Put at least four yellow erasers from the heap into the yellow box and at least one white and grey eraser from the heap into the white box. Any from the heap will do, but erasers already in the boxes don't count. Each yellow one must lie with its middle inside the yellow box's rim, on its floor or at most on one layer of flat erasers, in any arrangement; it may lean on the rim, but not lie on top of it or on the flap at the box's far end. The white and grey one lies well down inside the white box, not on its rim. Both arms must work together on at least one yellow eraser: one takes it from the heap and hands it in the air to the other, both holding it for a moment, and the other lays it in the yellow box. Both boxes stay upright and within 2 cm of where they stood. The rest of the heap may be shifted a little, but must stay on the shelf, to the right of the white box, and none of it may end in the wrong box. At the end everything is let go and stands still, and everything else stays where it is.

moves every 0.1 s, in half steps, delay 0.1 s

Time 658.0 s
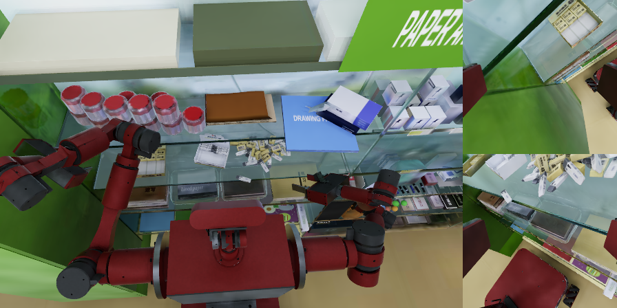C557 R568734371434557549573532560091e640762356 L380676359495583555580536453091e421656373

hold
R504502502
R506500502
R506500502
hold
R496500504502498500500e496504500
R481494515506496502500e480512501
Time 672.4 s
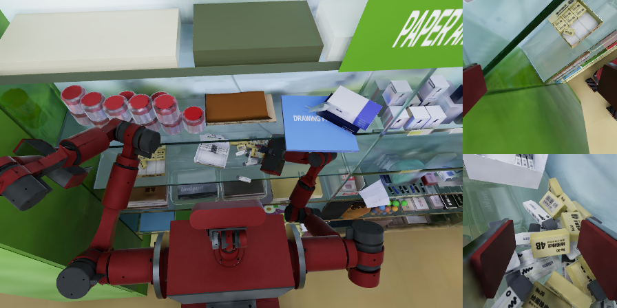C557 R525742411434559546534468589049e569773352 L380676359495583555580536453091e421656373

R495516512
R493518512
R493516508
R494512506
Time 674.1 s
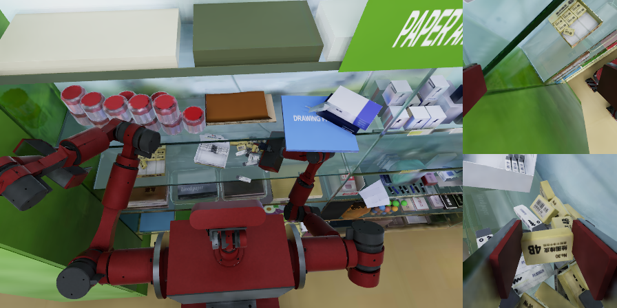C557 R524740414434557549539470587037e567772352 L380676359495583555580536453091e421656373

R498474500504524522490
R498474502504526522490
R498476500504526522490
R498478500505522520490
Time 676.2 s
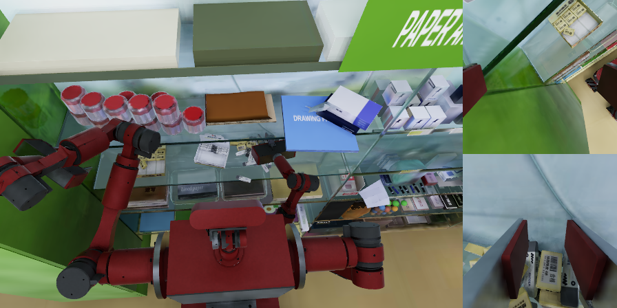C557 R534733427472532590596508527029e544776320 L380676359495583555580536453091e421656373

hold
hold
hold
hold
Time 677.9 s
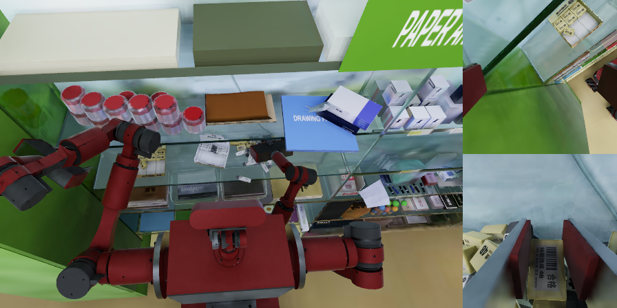C557 R532743430470545584595509529023e542773324 L380676359495583555580536453091e421656373

R500500500500500500492
R500500500500500500493
R500500500500500500493
R500490500
R500480500
R500476498
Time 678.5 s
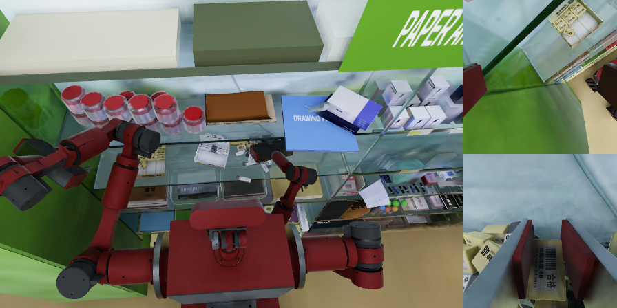C557 R532743430470546584595509530021e542773324 L380676359495583555580536453091e421656373

R500476498
R500478496502506500490
R501478492504508500490
R499480490504508500504
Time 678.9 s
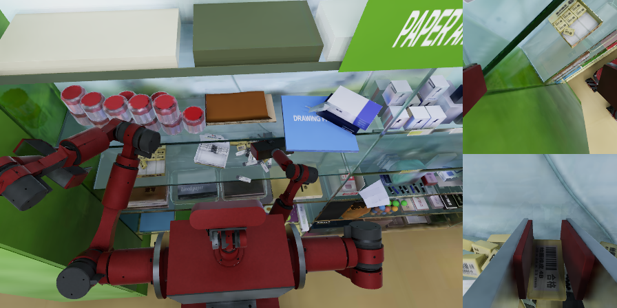C557 R533738430472545585596509527021e540771327 L380676359495583555580536453091e421656373

R501480490502508500500
R501480490504508500500
R499480490504510500500
R498488494
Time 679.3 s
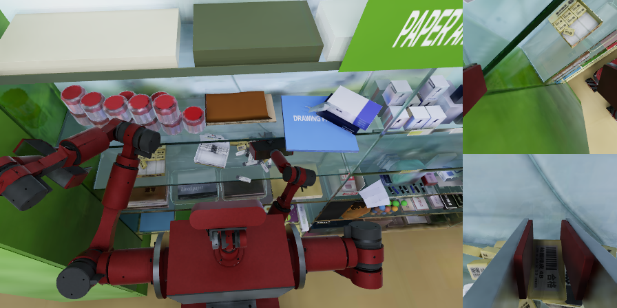C557 R533734428477542588597508521020e538769325 L380676359495583555580536453091e421656373

R498496498
hold
hold
R484492503502496500500e502500504
R437474510508486503500e501498512
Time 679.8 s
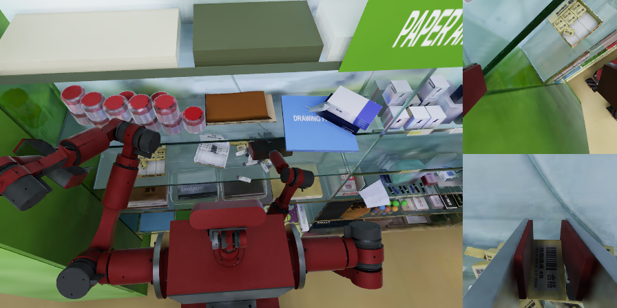C557 R532732427478542588598508520020e537769324 L380676359495583555580536453091e421656373

R375450513516472503500e503496520
R319434507520460503500e504492530
R278432489522450506500e505490540
R252442463520444505500e507488545
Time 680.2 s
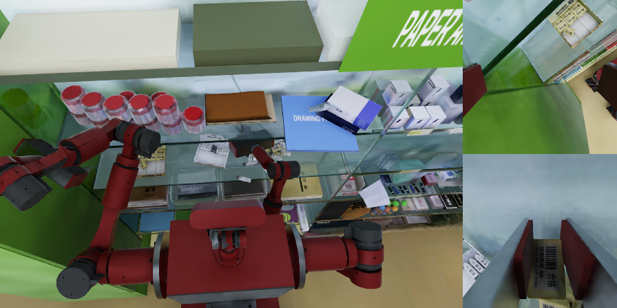C557 R502721428457531585590508543020e537767329 L380676359495583555580536453091e421656373

R244466436514442505500e507484549
R251496417506444502500e508482553
R276530408500448498500e508480555
R312560411494454496500e510478553
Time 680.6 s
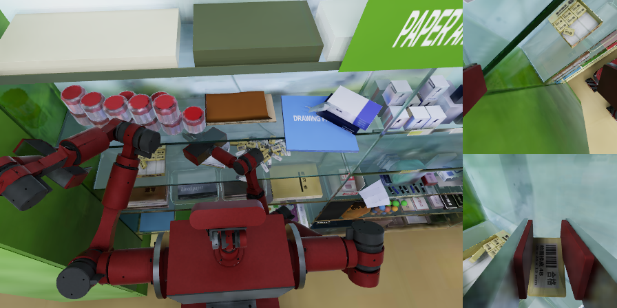C557 R449717413424523561564506576020e538764339 L380676359495583555580536453091e421656373

R351580425488464493500e511480549
R387586446486474493500e509478545
R422580467488482493500e509482537
R451566483490490493500e508486529
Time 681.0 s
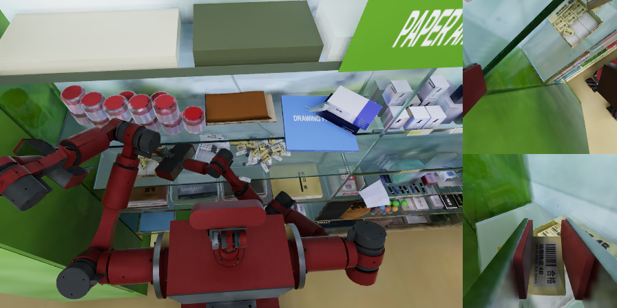C557 R419733399413530539544511589020e540760348 L380676359495583555580536453091e421656373

R476540492494496496500e505490516
R492514499e502496506
hold
hold
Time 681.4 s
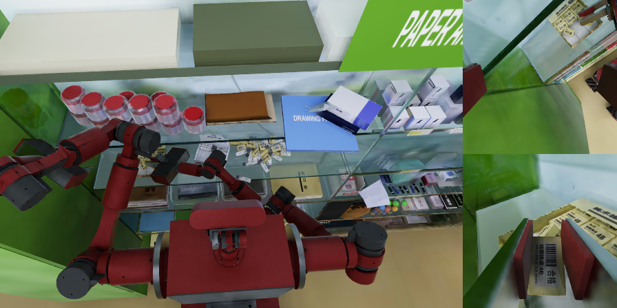C557 R414740397413534535541513590020e541758352 L380676359495583555580536453091e421656373

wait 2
R500508500501496490500
R498516502502494478500
R496516504502494472500
R496516504502492470500e460454503
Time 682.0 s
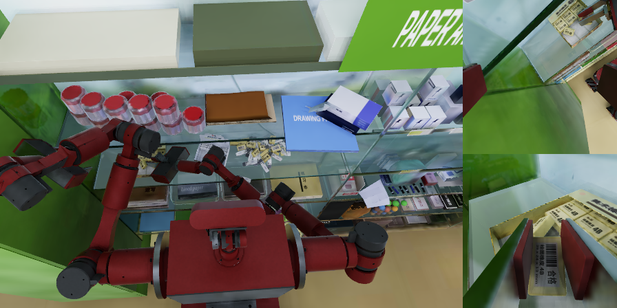C557 R414743398416543533540509591020e540754354 L380676359495583555580536453091e421656373

R498516502502494476500e461468487
R494514498501496482500
R494516502501498492500
R492518501e486508475
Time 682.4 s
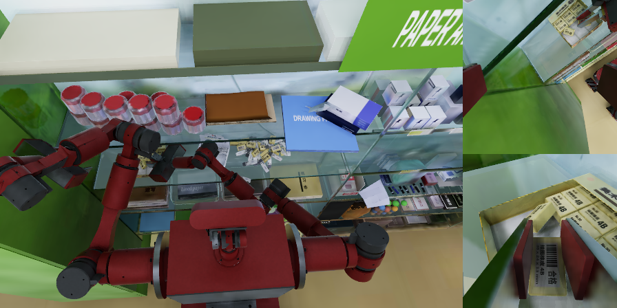C557 R413746399422555531538501593020e534748354 L380676359495583555580536453091e421656373

R494520502e484512467
R492518499
R496510500500500500515
R500502500500500500515
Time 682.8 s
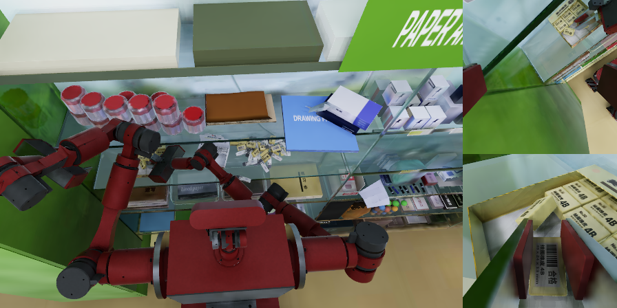C557 R412750399422555531538501593025e532749350 L380676359495583555580536453091e421656373

R500500500500500498505
hold
hold
hold
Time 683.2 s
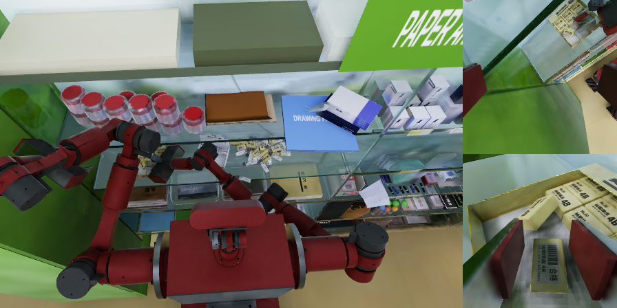C557 R412750399423556531537501593035e531749350 L380676359495583555580536453091e421656373

R504490498
R508480497
R508478497502502502500e488506475
R506478494502504504500e486514465
R503480488503508510500
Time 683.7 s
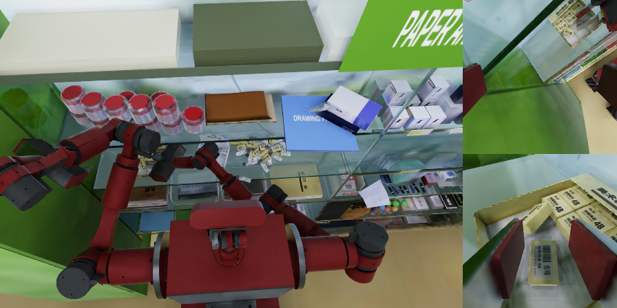C557 R414746399423555532538500592035e531750348 L380676359495583555580536453091e421656373

R503478488507512515500
R505480488509514515500
R505478488509514515500
R503478486507512515507
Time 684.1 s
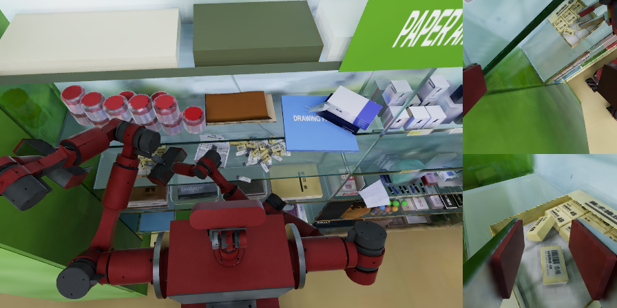C557 R414741396421545541546500589035e530755341 L380676359495583555580536453091e421656373

R503478486507512515507e495526454
R503488492505508508500e496514468
hold
hold
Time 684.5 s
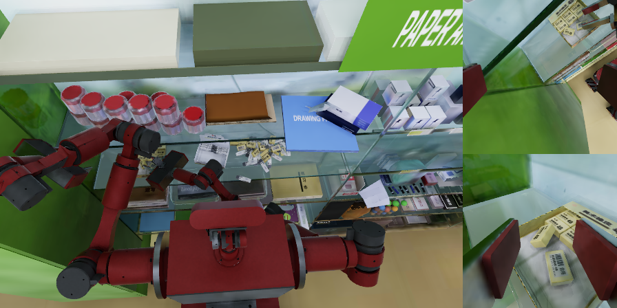C557 R415738394421537548552500585042e530760334 L380676359495583555580536453091e421656373

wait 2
R506498504e500500502
R527492516502504498500e506502504
R554482532504508496500e512506507
R583476544506512494500e517510509
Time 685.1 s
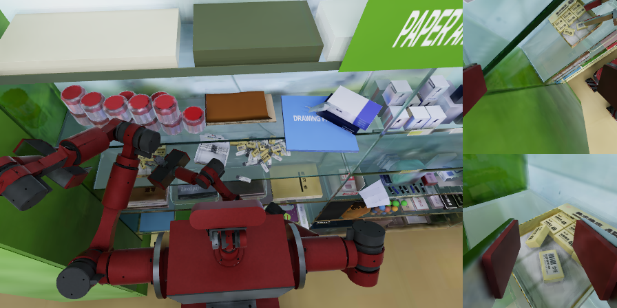C557 R418736396422536550554499584042e531760335 L380676359495583555580536453091e421656373

R611472554507516492500e523516510
R636472562507520490500e527518512
R662474561507526490500e533522512
R685476557507530490500e537524513
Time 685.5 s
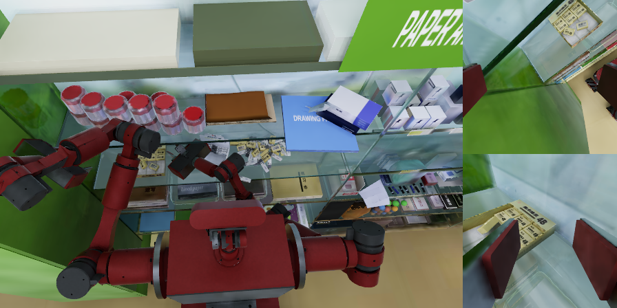C557 R444730408431538562564492576042e536763337 L380676359495583555580536453091e421656373

R701482550505532488500e539524511
R712490537501534490500e541524511
R715498519501536490500e543526509
R710504501499536490500e545524509
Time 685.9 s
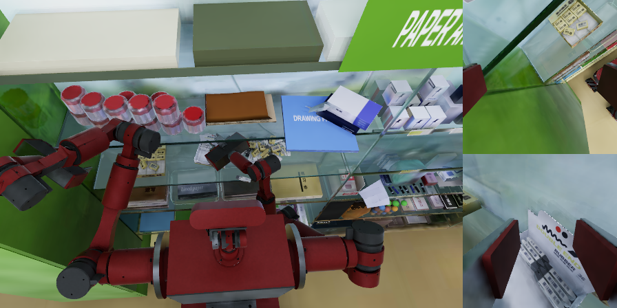C557 R487726417451541577580484559042e544768339 L380676359495583555580536453091e421656373

R701510486497534492500e544522507
R684516473496532494500e542522505
R661518463496530496500e540520503
R633518459496526498500e534516502
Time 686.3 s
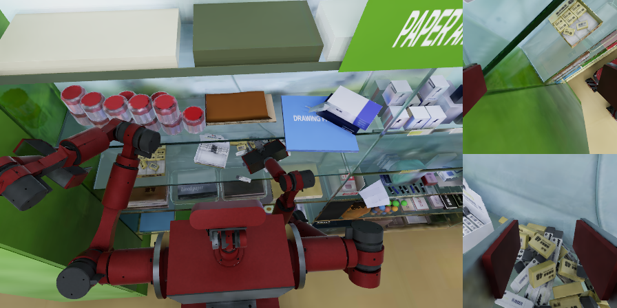C557 R528729413474545586590481538042e553773341 L380676359495583555580536453091e421656373

R605518461498522498500e528514502
R574514469498516498500e522510500
R541508483498508500500e512504503
R515504493e504502500
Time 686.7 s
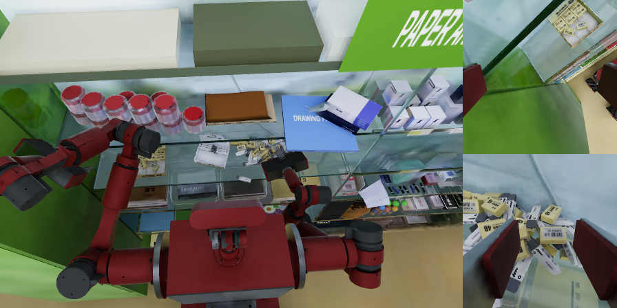C557 R547732407486547587595480525042e558776341 L380676359495583555580536453091e421656373

hold
hold
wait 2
R499506510
R501512518498500498500
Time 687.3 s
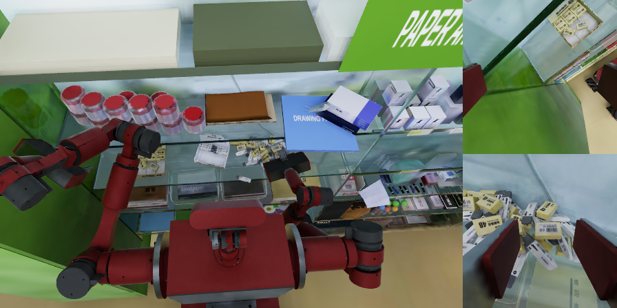C557 R549732406487547587595480525042e559776341 L380676359495583555580536453091e421656373

R501514520496500498500
R500514522
R500514522496500500500
R501514520
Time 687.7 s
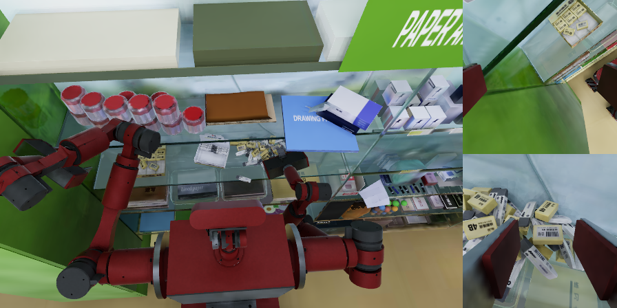C557 R548735411487549586595480525042e561777340 L380676359495583555580536453091e421656373

R499512520498500500500
R500514522496500498500
R500514522
R500514522498500500500
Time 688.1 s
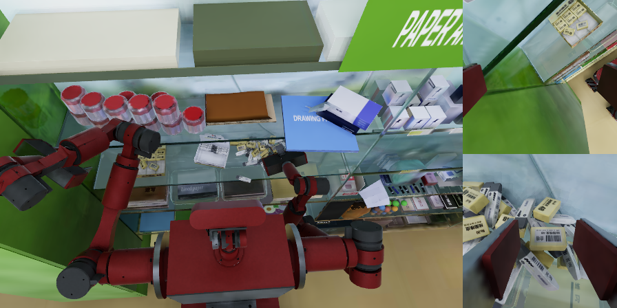C557 R548738415488551585594480526042e562778340 L380676359495583555580536453091e421656373

R501514520498500500500
R501516520496500500500
R501518518
R501518516
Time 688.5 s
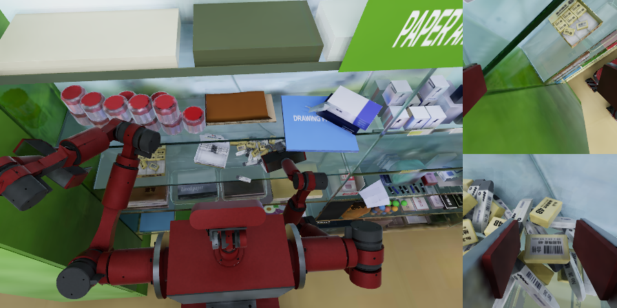C557 R548741419488553584594480527042e564778340 L380676359495583555580536453091e421656373

R499516512
R499514510
R502508506500500500486
R502502502500500500486
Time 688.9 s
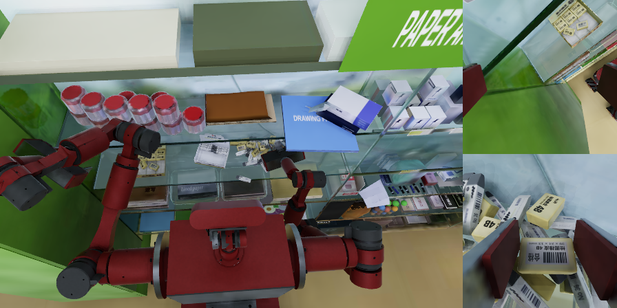C557 R548744422488553584594480526040e565780338 L380676359495583555580536453091e421656373

R500500500500500500491
R500500500500500500491
R500500500500500500491
R500490500
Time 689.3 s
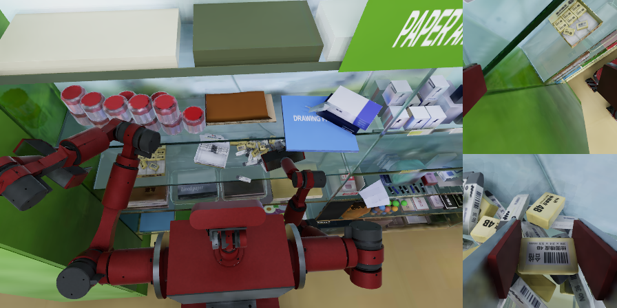C557 R548744422488553584594480527038e565780338 L380676359495583555580536453091e421656373

R500478500
R500474500502500500490
R500474500504502502490
R498476498508506505490
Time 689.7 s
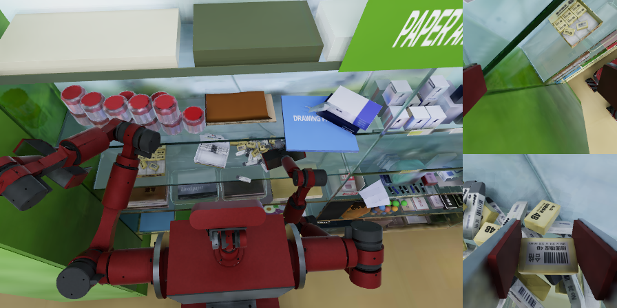C557 R549741422488553584594480526038e564778341 L380676359495583555580536453091e421656373

R498474496510508507490
R498474494510508507490
R498474494510508507490
R498476494512508507490
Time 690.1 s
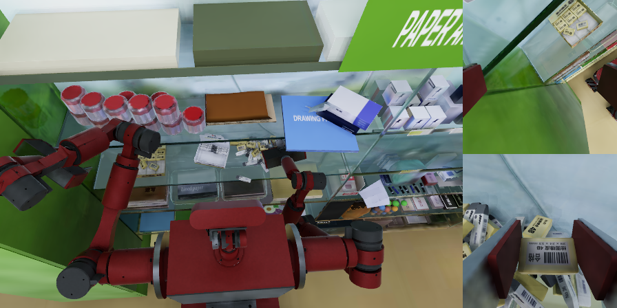C557 R549735421491546588597483519038e562778341 L380676359495583555580536453091e421656373

R498476496512508507490
R498476496510508507490
R500474494510510507490
R500486496506506502490
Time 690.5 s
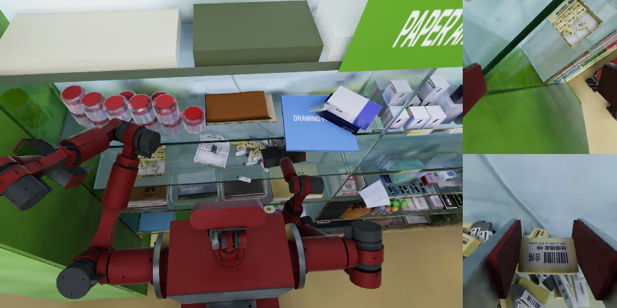C557 R549730420494539592598486512038e560778338 L380676359495583555580536453091e421656373

hold
hold
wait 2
R488496503500498500490e498498502
R455488515502490502490e491492507
